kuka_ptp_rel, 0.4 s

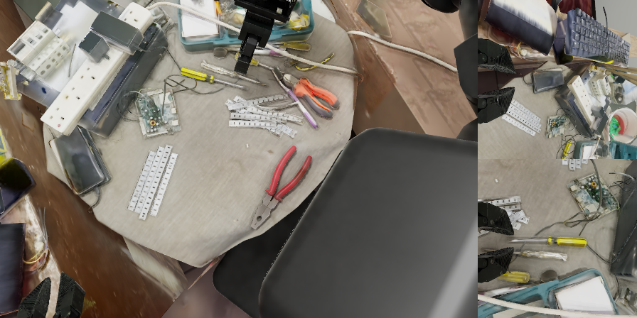R joints -39 -59 33 -99 -119 85 -42, 383 -267 84, 10 25 -96, 39 -90 -19, 21. L joints -89 115 -86 -150 91 40 3, 352 266 239, 62 -39 -68, -54 -84 -1, 22. Camera 172 29 779, 12 -16 -98, -81 -59 0

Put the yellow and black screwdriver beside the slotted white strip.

R: PTP_REL {A1 -14.75, A2 9.29, A3 21.40, A4 9.77, A5 -8.84, A6 -6.14, A7 -10.42}
R: GRIP(19.0)
L: PTP_REL {A1 3.97, A2 3.55, A3 0.35, A4 -0.70, A5 -1.99, A6 -5.63, A7 -0.82}
L: GRIP(21.8)
